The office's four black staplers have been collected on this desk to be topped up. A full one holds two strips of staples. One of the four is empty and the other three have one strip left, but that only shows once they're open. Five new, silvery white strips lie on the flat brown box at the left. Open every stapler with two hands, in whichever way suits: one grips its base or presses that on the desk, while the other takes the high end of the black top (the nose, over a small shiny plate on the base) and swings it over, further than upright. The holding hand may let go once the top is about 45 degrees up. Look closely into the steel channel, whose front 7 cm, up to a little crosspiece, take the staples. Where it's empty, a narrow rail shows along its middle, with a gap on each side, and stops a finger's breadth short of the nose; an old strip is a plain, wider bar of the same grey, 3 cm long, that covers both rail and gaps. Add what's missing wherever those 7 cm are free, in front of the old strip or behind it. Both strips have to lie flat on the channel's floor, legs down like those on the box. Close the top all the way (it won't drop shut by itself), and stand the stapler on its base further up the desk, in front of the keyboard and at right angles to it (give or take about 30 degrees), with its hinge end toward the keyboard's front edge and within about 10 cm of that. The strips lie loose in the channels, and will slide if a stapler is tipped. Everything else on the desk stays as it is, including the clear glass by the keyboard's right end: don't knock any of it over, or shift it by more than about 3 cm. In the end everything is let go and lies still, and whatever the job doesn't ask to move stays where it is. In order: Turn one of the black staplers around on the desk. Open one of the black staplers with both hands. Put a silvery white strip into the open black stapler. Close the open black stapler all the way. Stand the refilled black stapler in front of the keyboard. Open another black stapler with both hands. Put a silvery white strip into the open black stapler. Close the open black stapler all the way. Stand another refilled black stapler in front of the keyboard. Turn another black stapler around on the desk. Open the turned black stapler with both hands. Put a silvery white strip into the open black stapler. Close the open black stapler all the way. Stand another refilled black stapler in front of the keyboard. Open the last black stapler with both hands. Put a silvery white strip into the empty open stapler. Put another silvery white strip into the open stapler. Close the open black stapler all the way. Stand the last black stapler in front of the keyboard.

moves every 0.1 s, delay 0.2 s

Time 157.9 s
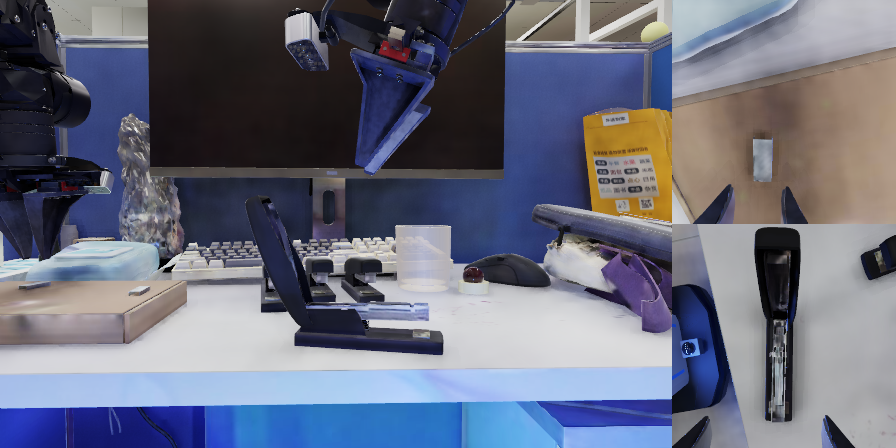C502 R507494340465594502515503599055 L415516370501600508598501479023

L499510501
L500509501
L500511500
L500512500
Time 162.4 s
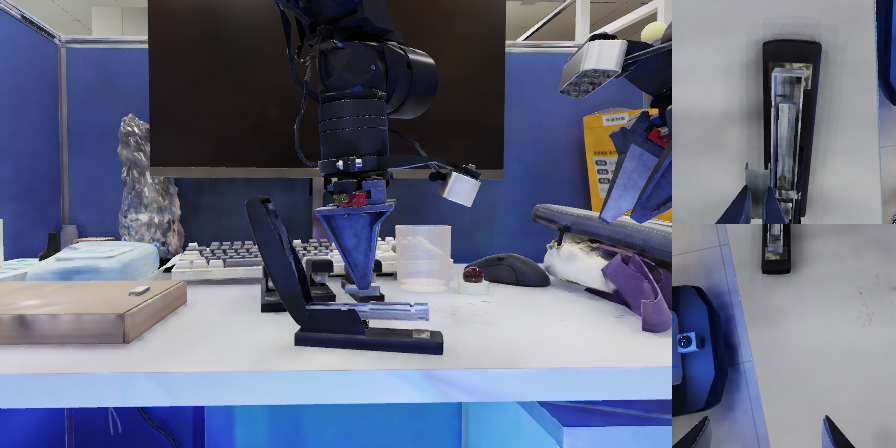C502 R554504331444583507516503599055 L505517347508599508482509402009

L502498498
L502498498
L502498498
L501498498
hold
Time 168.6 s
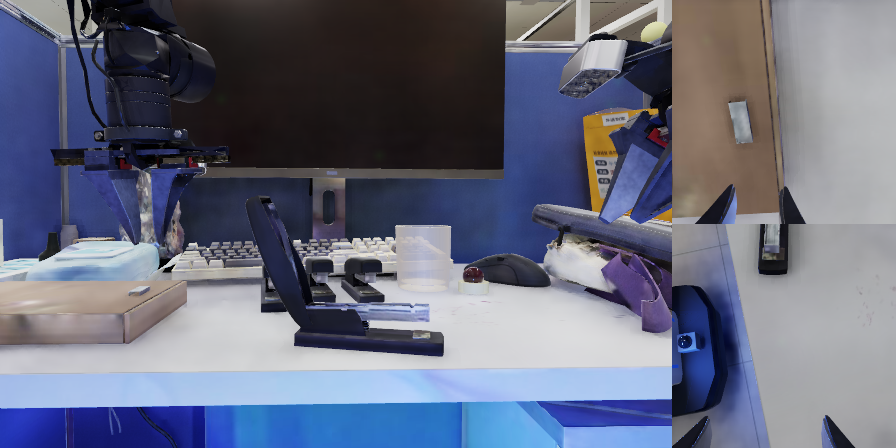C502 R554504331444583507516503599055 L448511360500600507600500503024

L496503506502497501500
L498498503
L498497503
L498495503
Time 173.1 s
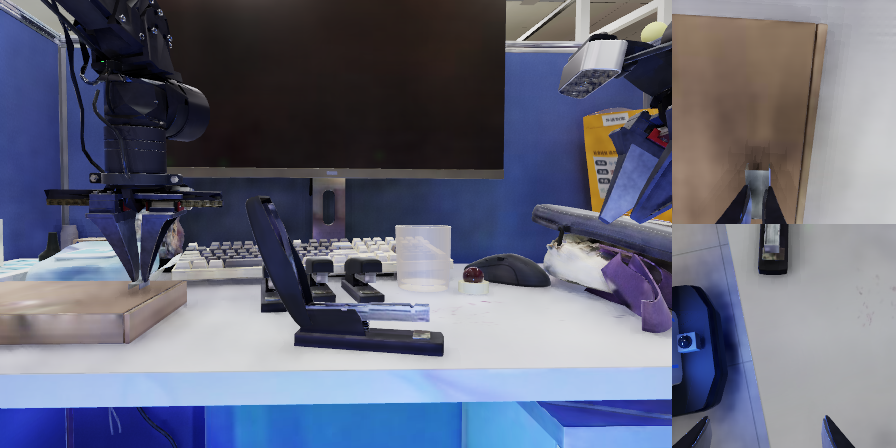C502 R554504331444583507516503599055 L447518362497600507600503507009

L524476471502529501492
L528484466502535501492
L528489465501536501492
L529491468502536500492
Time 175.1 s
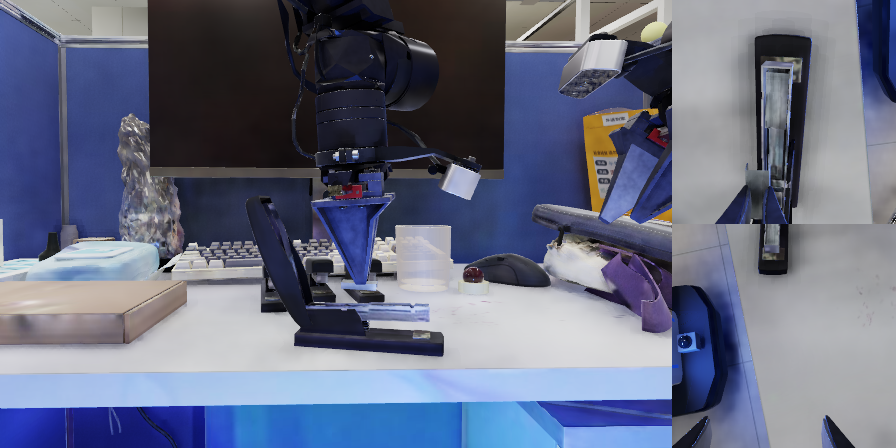C502 R554504331444583507516503599055 L504517346507599508480509402010

L503498497
L503498497
L504498497
L503498498
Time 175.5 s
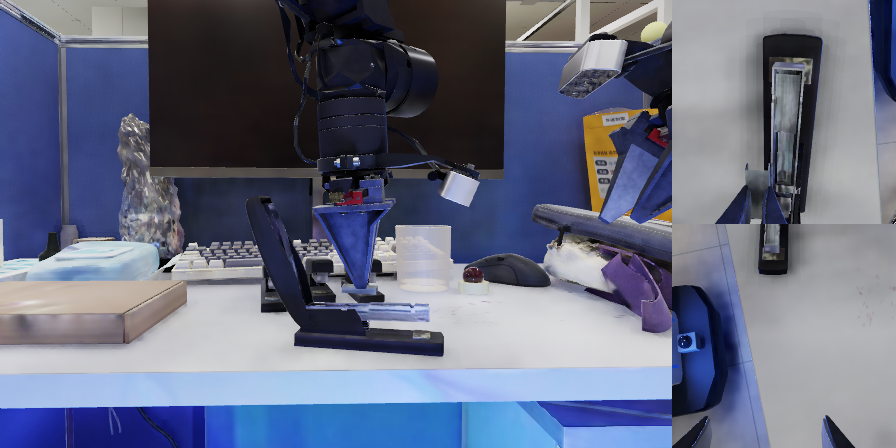C502 R554504331444583507516503599055 L504517346507599507480509402010

L502498499
hold
hold
hold
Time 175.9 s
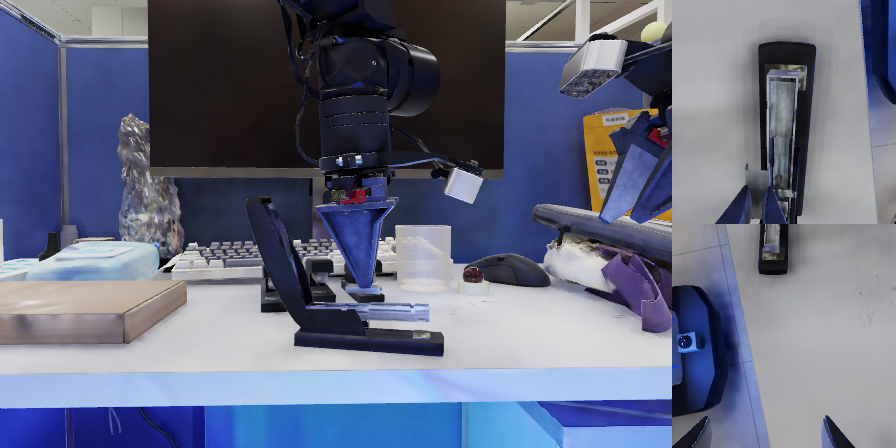C502 R554504331444583507516503599055 L505517345509599507479508403010

L500504497500501499492
L500507495
L502507496500502498492
L503505498
L502505499
L501504499
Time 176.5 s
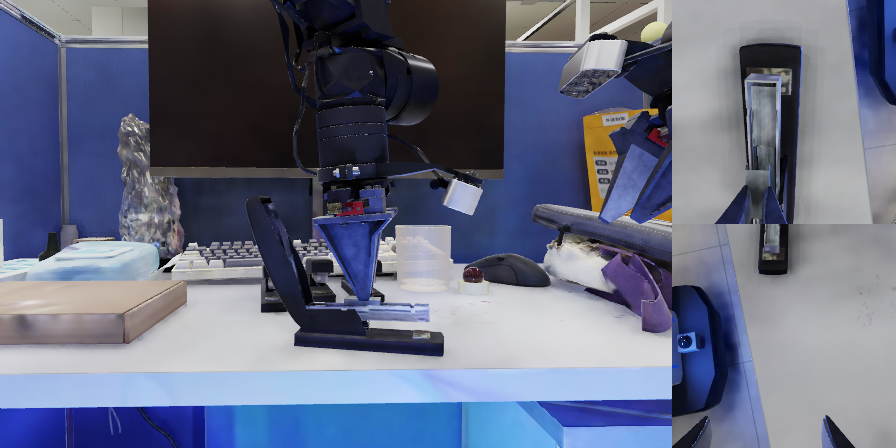C502 R554504331444583507516503599055 L505520344510599506478508403010

L500503498
L500504497
L500504495
L500504494
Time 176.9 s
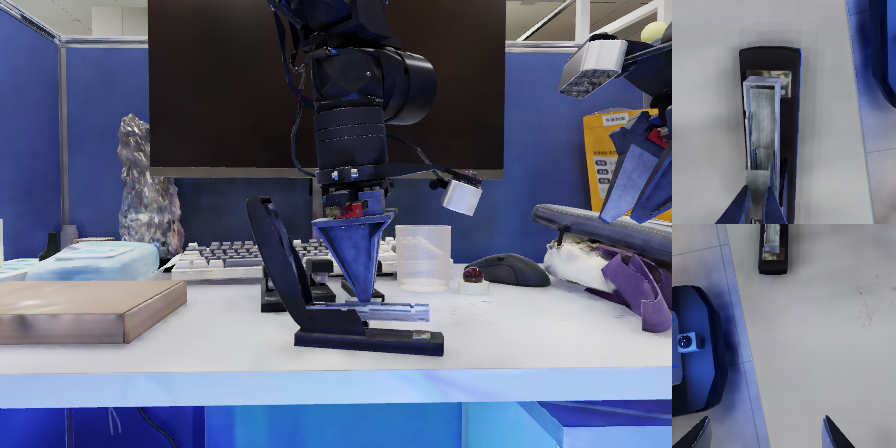C502 R554504331444583507516503599055 L505520344511599507478509403010

L499505494
L499503496
L500502498
L499502498
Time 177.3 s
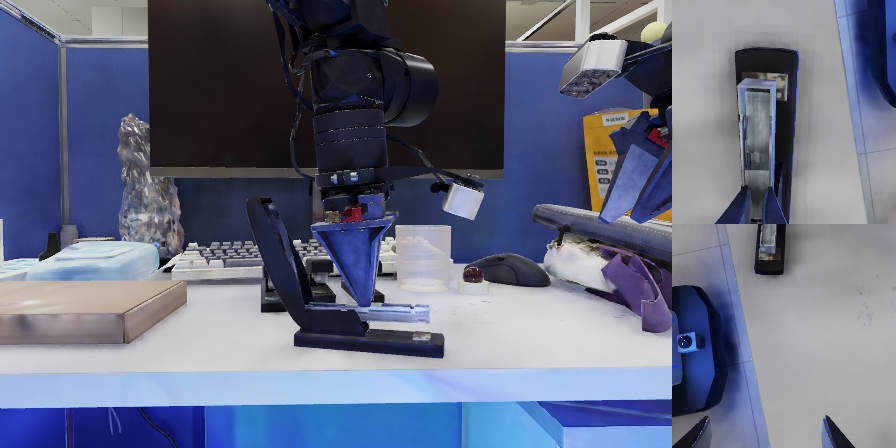C502 R554504331444583507516503599055 L505520342511599507477509403010

L499502498
L499502498
L500502498
L500502498
L499501498
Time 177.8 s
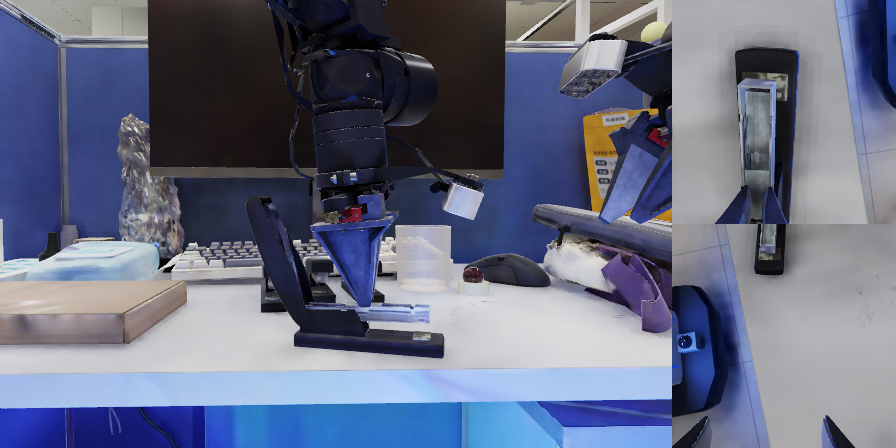C502 R554504331444583507516503599055 L505520342511599507477509403010

L499501498
L500502499
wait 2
L500501499500500500514
L500501499500500500511
L500501500500500500507
hold
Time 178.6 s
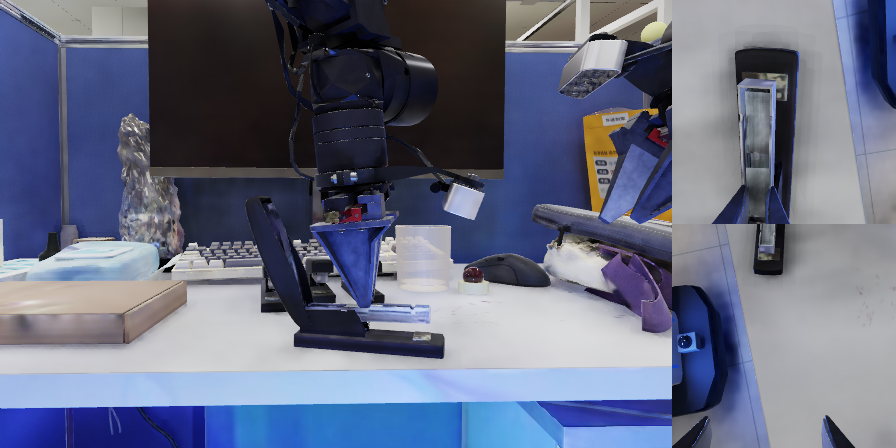C502 R554504331444583507516503599055 L505521341510599506477508403019

L500499502
hold
L500492502
L500484502
L493474490
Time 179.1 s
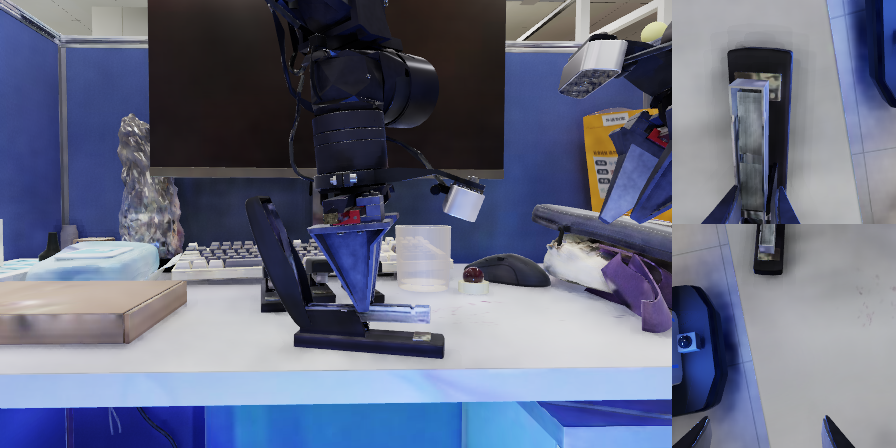C502 R554504331444583507516503599055 L505520341510599506477508403019

L485470478
L470467474499498494500
L458468477499496488500
R487497502499500499500 L447478493498493482500
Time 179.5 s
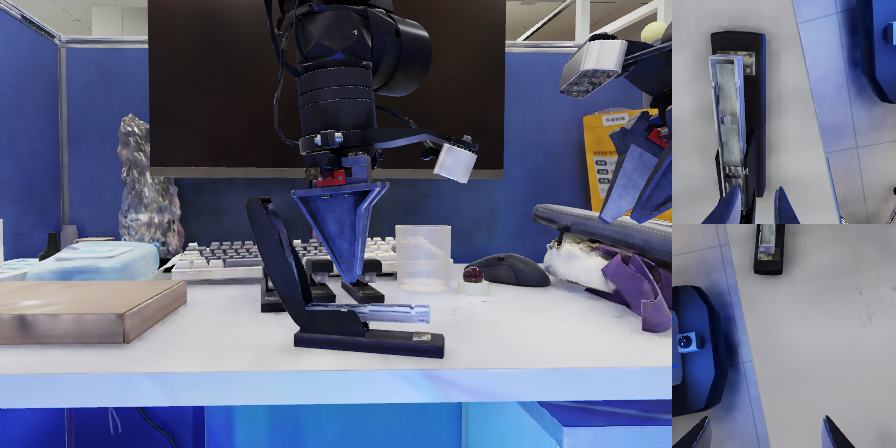C502 R554504331444583507516503599055 L499511334512599504477507403019

R473494504499501497500 L444487506498493479500
R455489508499502494500 L443493515498495478510
R446486511499503491500 L445493517499496478510
R441485513499504491500 L447491521499497478513
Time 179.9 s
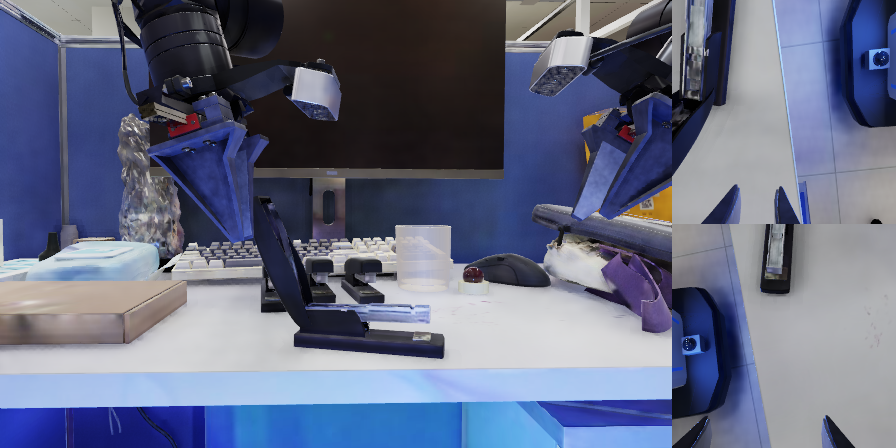C502 R544502332447585504515504599055 L475506333535594501492504400023

R442488513498506491500 L448489524499497478508
R442488512498506490500 L448490522498497478512
R442487511498506490500 L447491521497497478509
R455490509499505492500 L458492515499499484507
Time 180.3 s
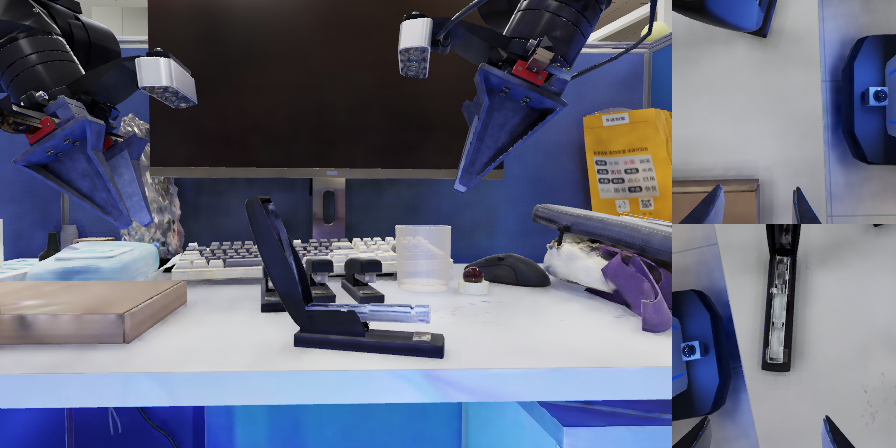C502 R519496336457590504516503599055 L453504342559581502502501400039

R469493507499505493500 L469494509500501490500
R487496505499504495500 L487494503501502495500
R498499502500503497500 L497496500501502497500
R503500501 L502496500
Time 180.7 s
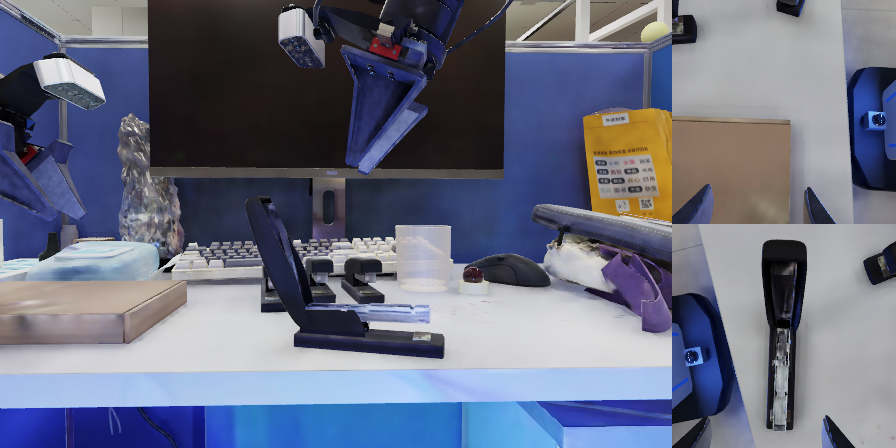C502 R504493338464593504519504598055 L439503347569572502505498400046

R503499503 L502496501
R502498503 L501497500
R502498503 L501497500
R501498502 L501497500
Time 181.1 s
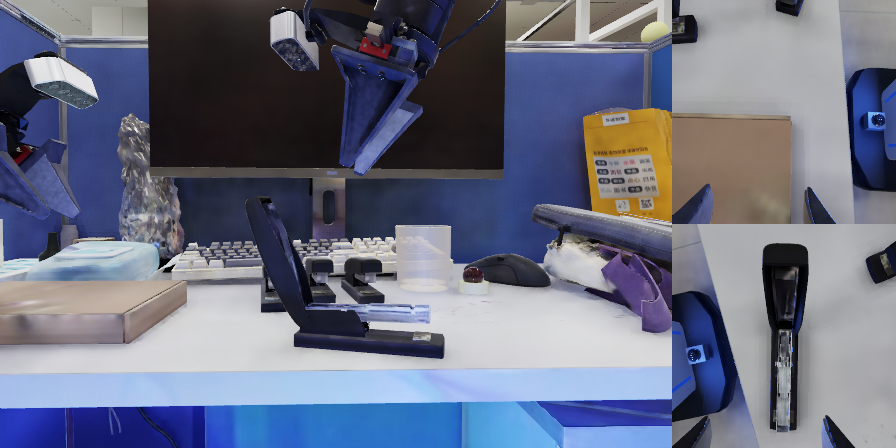C502 R504494338465594503520504598055 L439503347570571502504499400046

R501499501
R500499501
hold
hold
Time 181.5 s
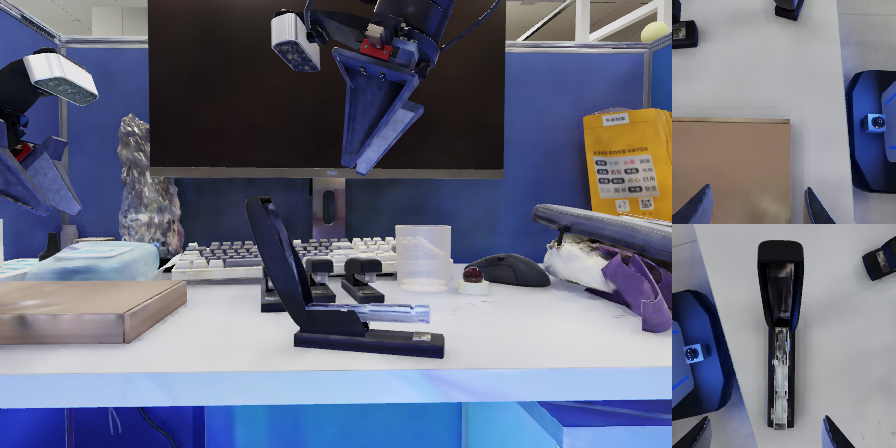C502 R504494339466594504521503598055 L439502347571571502503499400046

R480504507
R459509513
R450521513500500500495
R453528511499501499495
R470523509500502499494
R484519505
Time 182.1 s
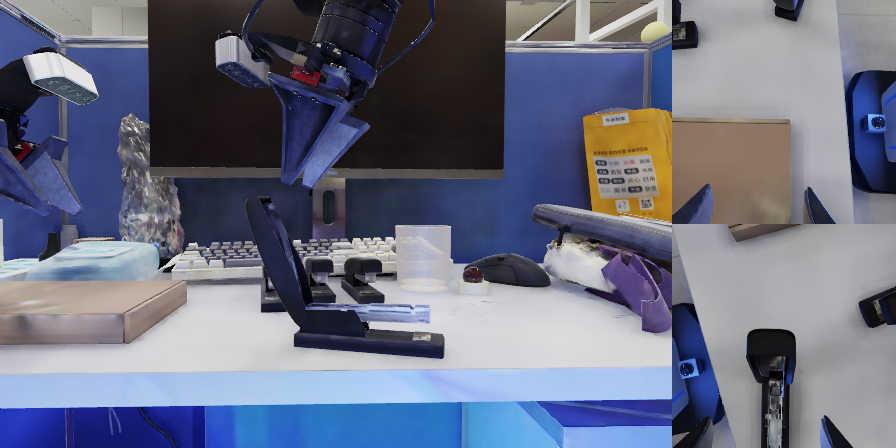C502 R488499344465594505521502598051 L439502347571571502503499400046

R493509503500501500488
R497504503500500500489
R499502501500500500494
R500503500
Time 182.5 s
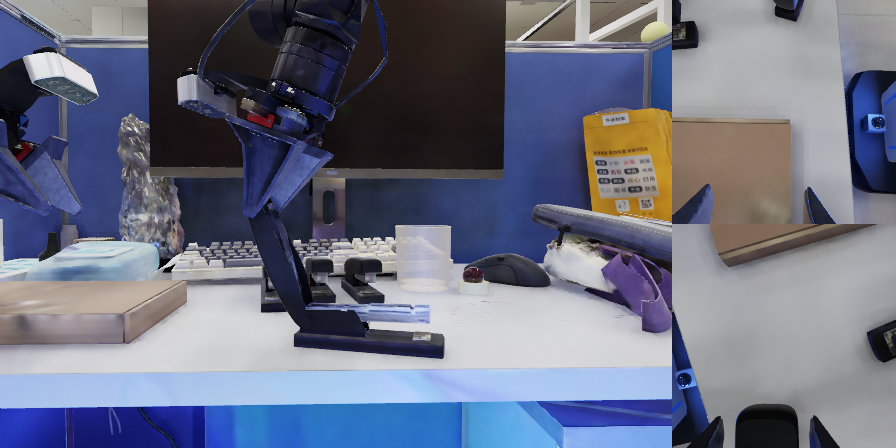C502 R484503345466594506522502598039 L439502347571571502503499400046

R500503500
R500503500
R500502500500500500462
R500502500500500500462
R500501500500500500474
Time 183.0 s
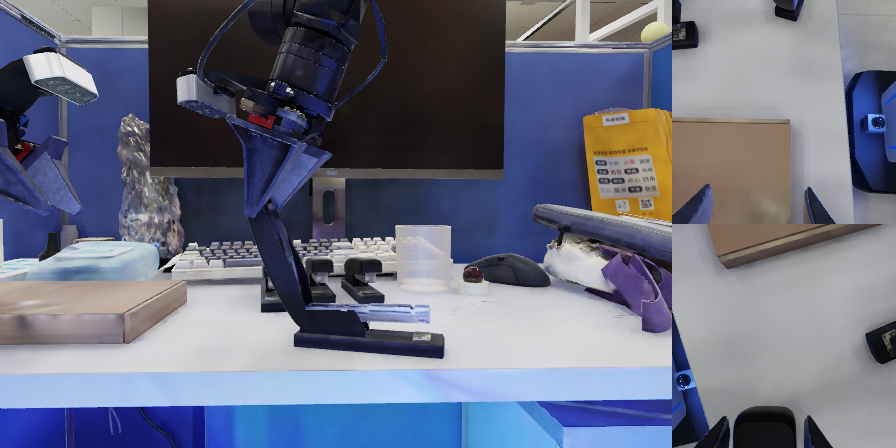C502 R484504345466594506522502598027 L439502347571571502503499400046

R500501500500500500474
R500501500500500500474
R504499499501500505490
R508497498502500510490
R514494496504500517490
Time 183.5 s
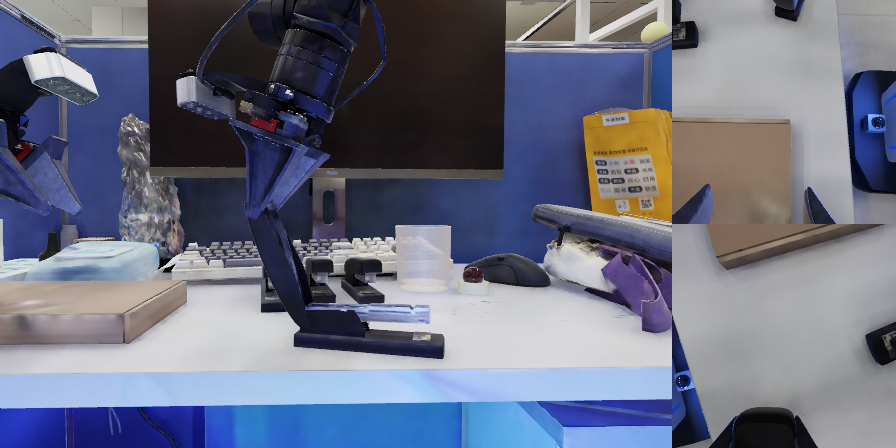C502 R483504345463593507522501598027 L439502347571571502503499400046

R517493495505499523490
R519494495506499526490
R518496496507499527490
R518498495507499527490
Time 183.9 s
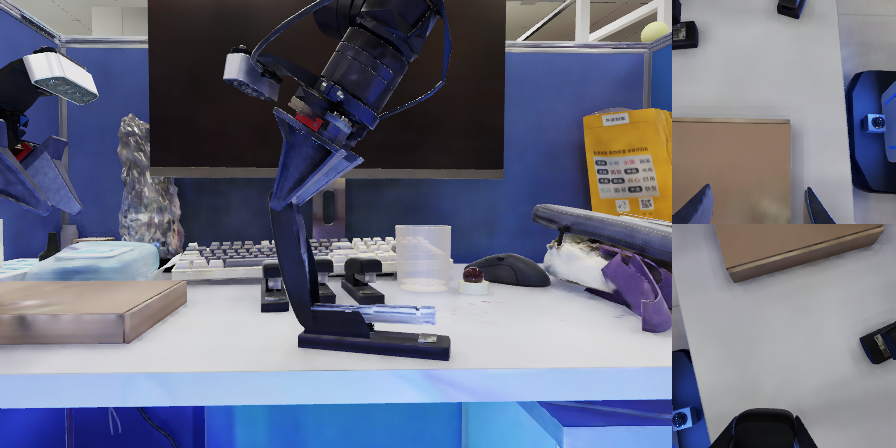C502 R490502343439578513522502597027 L439502347571571502503499400046

R518500496507499527490
R518502496507500526490
R519504497507500526490
R521509496504500516505
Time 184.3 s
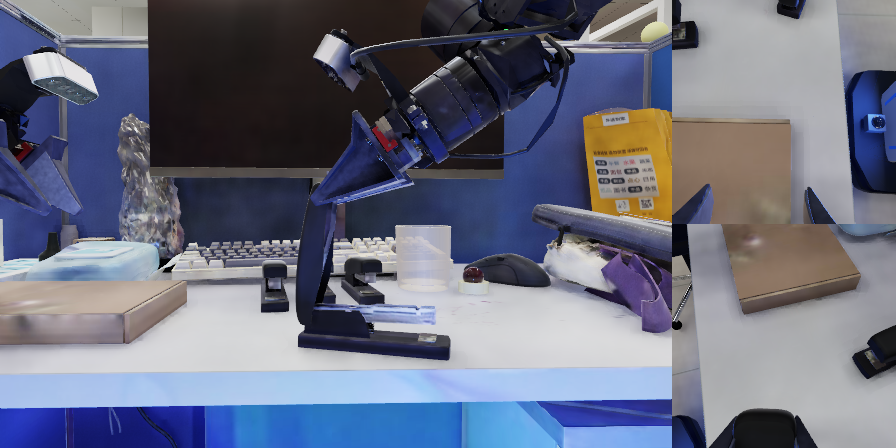C502 R498502341415550518521500598027 L439502347571571502503499400046

R523513496501500506500
R525522495496501491500
R527530494493502481500
R526539493492503475500
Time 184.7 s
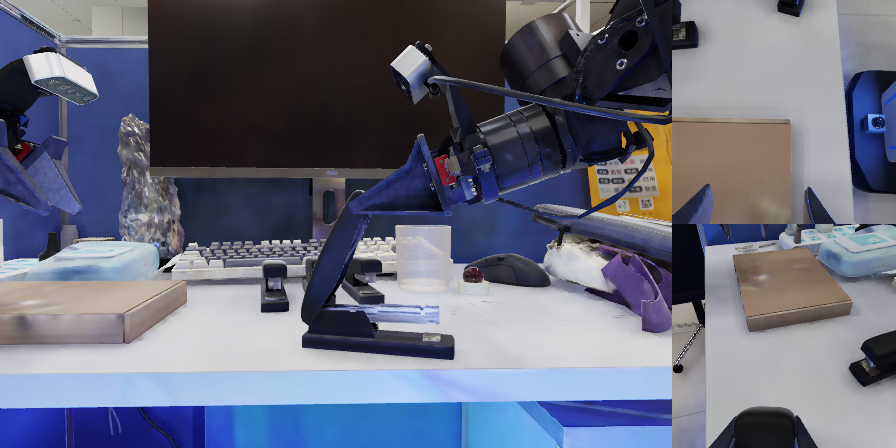C502 R505504340409537518519499598027 L439502347571571502503499400046

R526545493491503472500
R522547495492503475500
R517544494493502480500
R510533495496501488500
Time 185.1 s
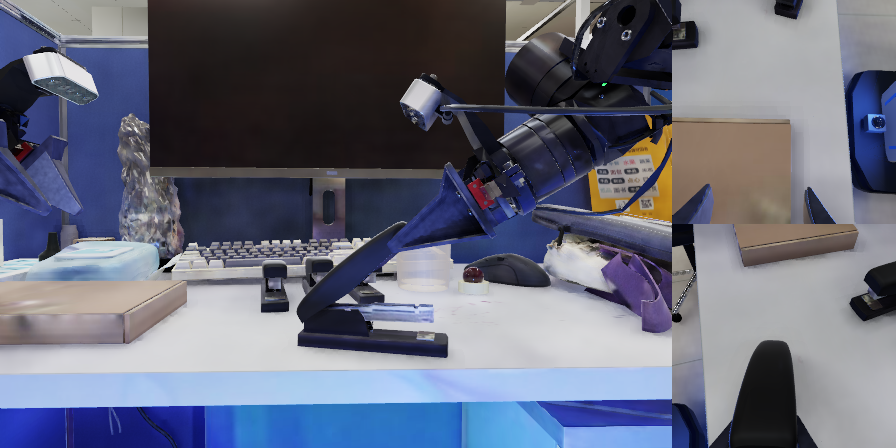C502 R513515338422561517521500598027 L439502347571571502503499400046

R505523497498500494500
R502514497
R502508498
R502506498
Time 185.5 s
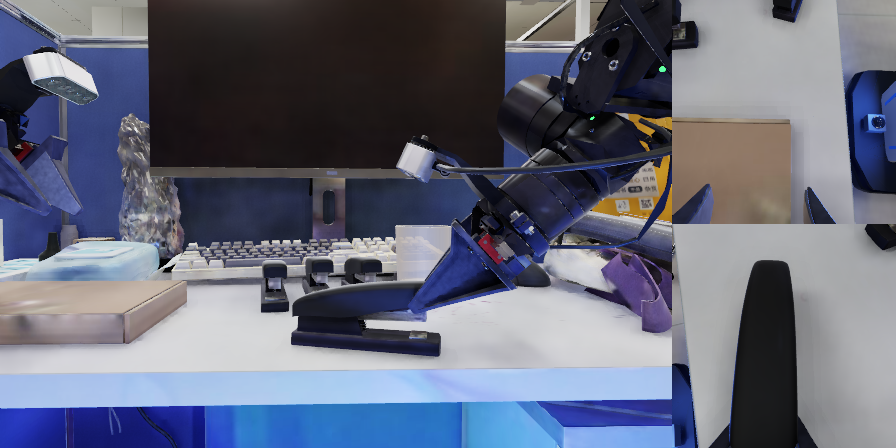C502 R516523338428568515522501598027 L439502347571571502503499400046

R502505498
R502506497
R502506498
R502505498
R502505498
R501505498
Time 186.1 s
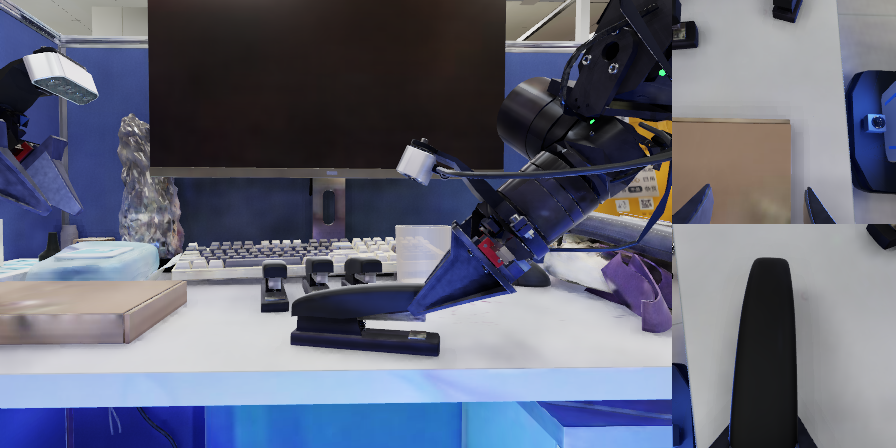C502 R516523338428568515521500598027 L439502347571571502503499400046

R502504498
R502504498
R502504497
R502504498
R502504498
R502504498
R501504498
R502504498
R502504498
R502504498499501499517
R502504498499501499517
R498495501501500502511
R495489505503499504500
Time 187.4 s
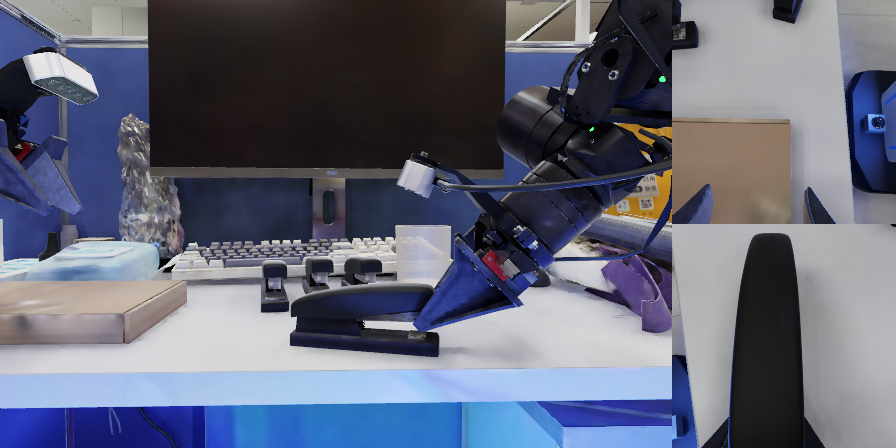C502 R517527335432572513523503597042 L439502347571571502503499400046

R495489505503499504500
R495491503502499504500
R497494502
R489504503500499496500
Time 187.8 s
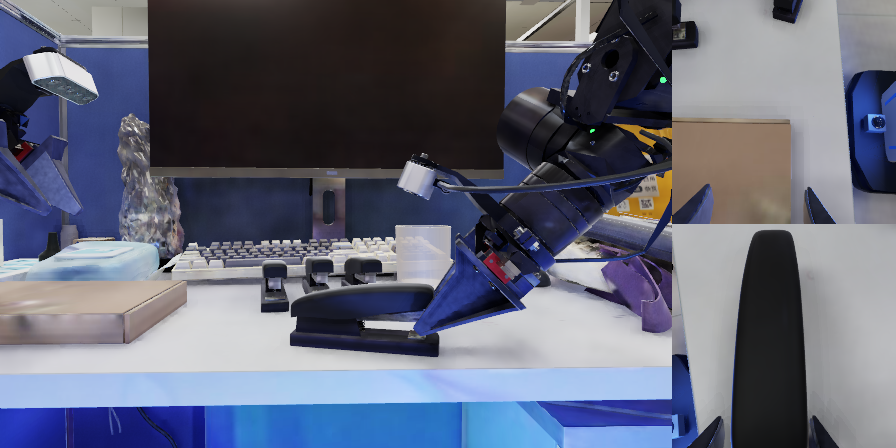C502 R516525336430570514522502598043 L439502347571571502503499400046

R480512505498499491500
R485515503497500490500
R495514501497501492500
R501508501498501496495
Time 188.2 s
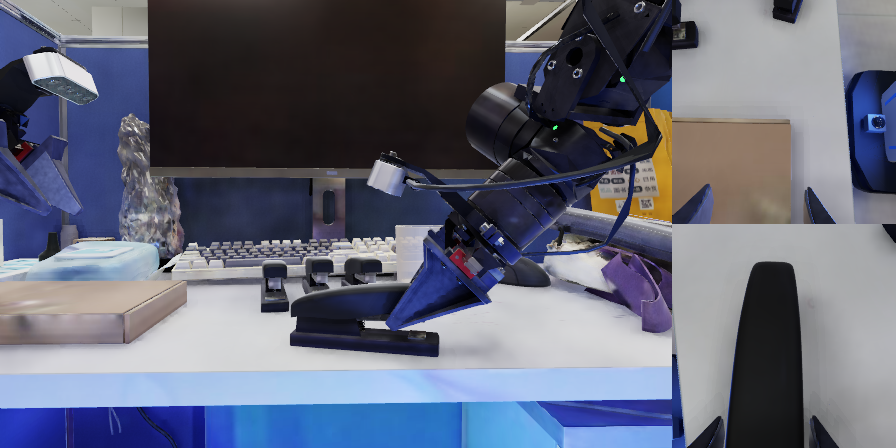C502 R510527338434574512519501598043 L439502347571571502503499400046

R502505500499501498495
R502504499
R502504500
R502504500
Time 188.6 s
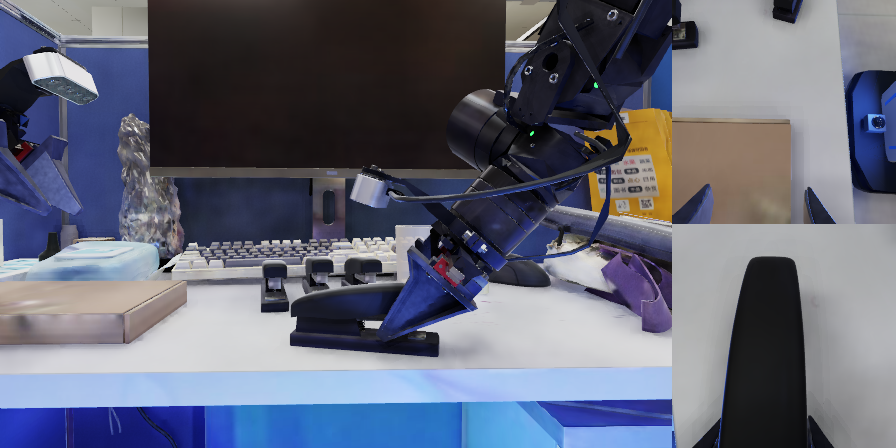C502 R510528338436576512520501598039 L439502347571571502503499400046

R502504500
R502503500499501498461
R502502500499501499461
R501502499499500499470
R501502499499500499470
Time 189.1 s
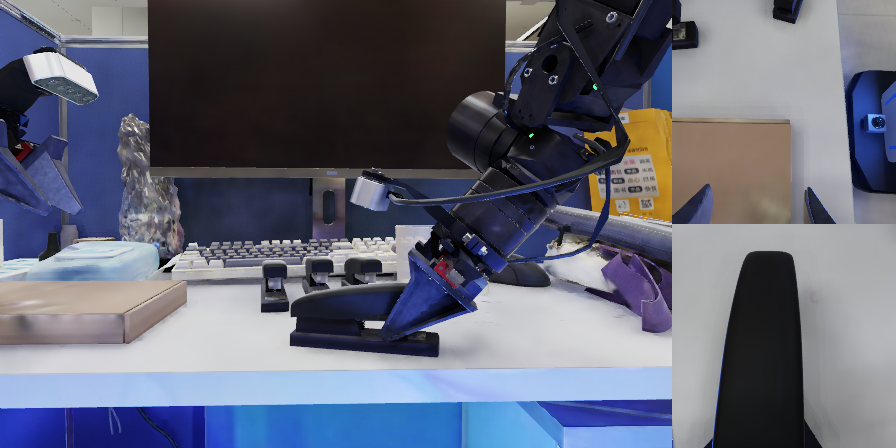C502 R510528338436576512521501598030 L439502347571571502503499400046

R501502499500500499470
R501494499
R501486500
R497472503500501500490
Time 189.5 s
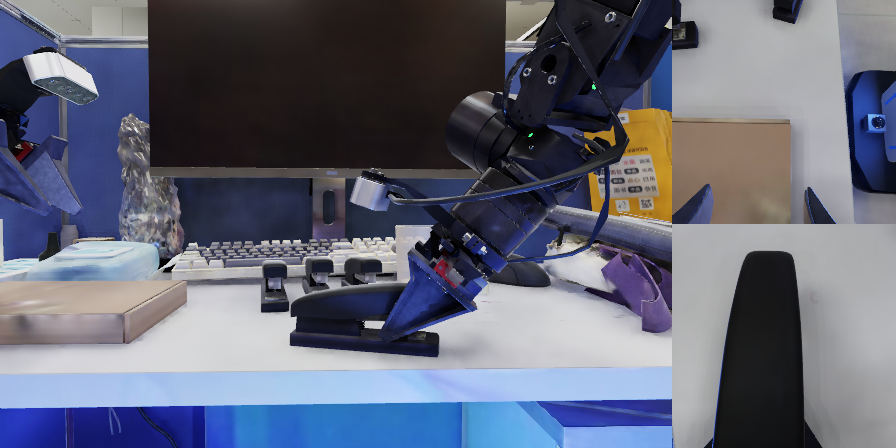C502 R510528338437577512521502598030 L439502347571571502503499400046

R490458507501502502490
R477453516502512503490
R470456522501522503490
R465465528501528502490
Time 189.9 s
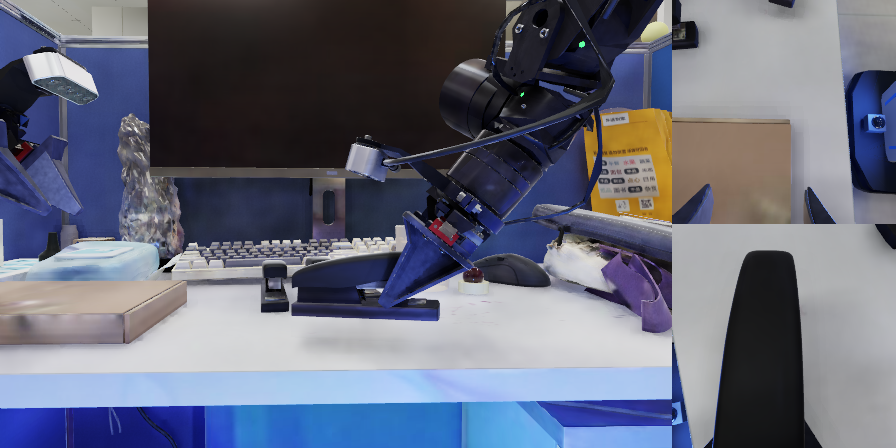C502 R508518341440578516527502596030 L439502347571571502503499400046

R463469533501530503490
R461478535501531503490
R461484536501531503490
R461489536502532502490
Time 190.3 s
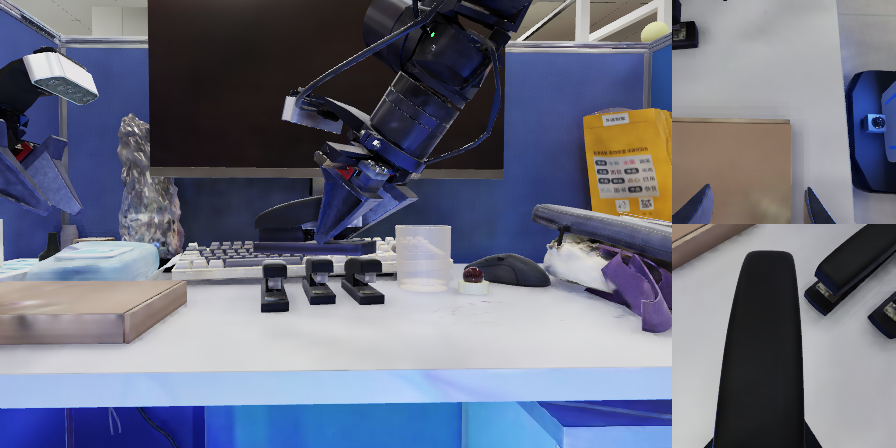C502 R494509351450579536559501581030 L439502347571571502503499400046

R461491537502532502490
R462498536502532502490
R465503534502531503490
R469514531502530502490
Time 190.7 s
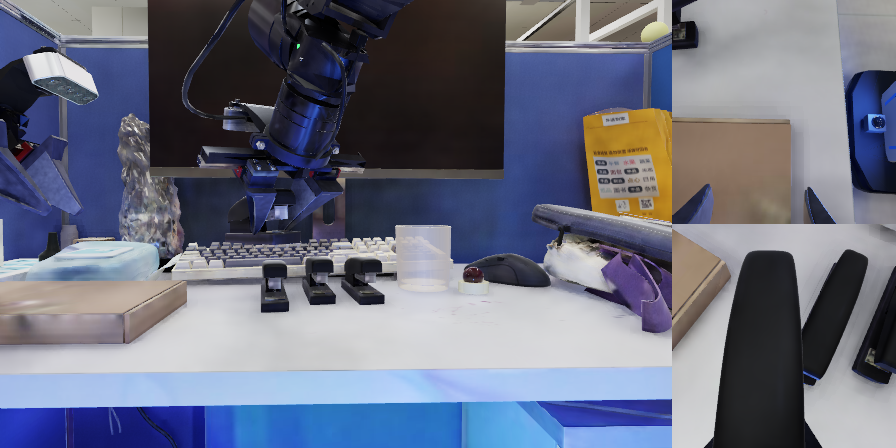C502 R477509365469579553585499552030 L439502347571571502503499400046

R473522528502530502490
R485525518502519501490
R496525508502509500490
R498512508504504501490
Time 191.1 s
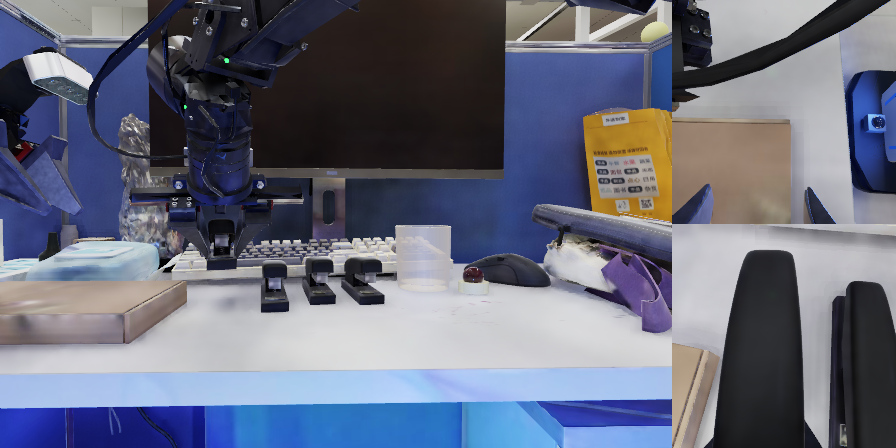C502 R465521373487580559597498523030 L439502347571571502503499400046

R497502510506503503490
R498499509505502503490
R498500506504501502490
R499499504503500502490
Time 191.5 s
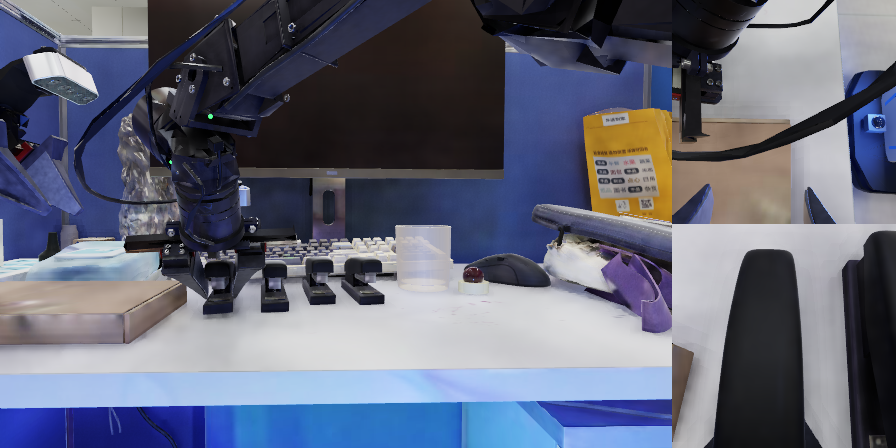C502 R465528375489579561598498520031 L439502347571571502503499400046

R500500503
R500500502
hold
hold
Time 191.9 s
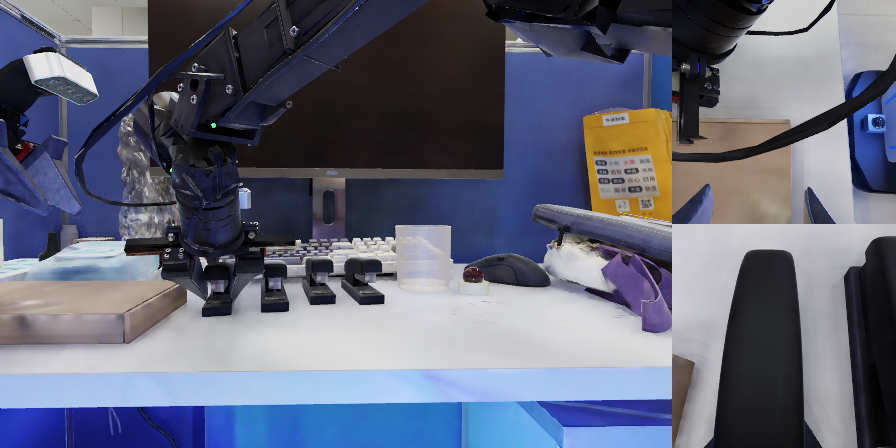C502 R464529376488577563598499520031 L439502347571571502503499400046

hold
R500500501500500500514
R500500501500500500511
R500500500500500500508
R499497501
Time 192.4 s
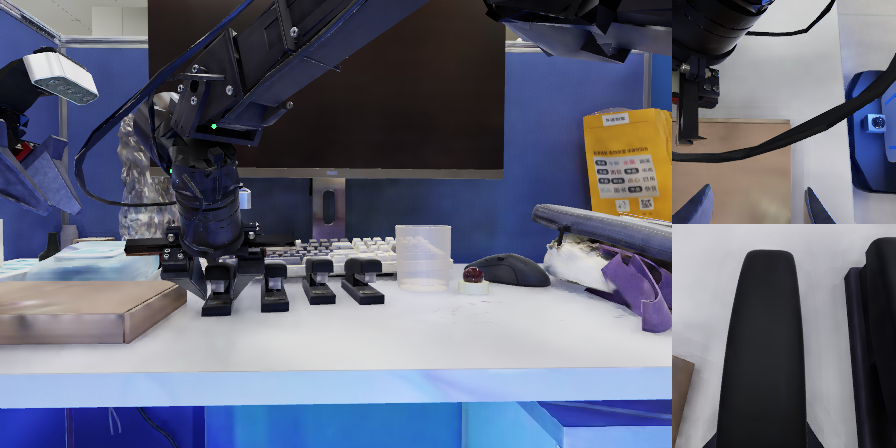C502 R465529375489577562598499520040 L439502347571571502503499400046

R498497501
R498496501
R499486499
R500478496
